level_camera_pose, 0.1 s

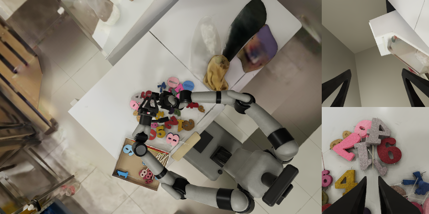R -11 1289 110, -60 80 -2, 14 13 98, 20. L -46 1037 108, 18 10 98, -34 94 -3, 86. Camera 1366, 0 100 6, 100 0 0
R497822278440580498514513598020 L488759277518510598466594497086

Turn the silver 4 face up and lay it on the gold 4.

L489759277518509598465594498087
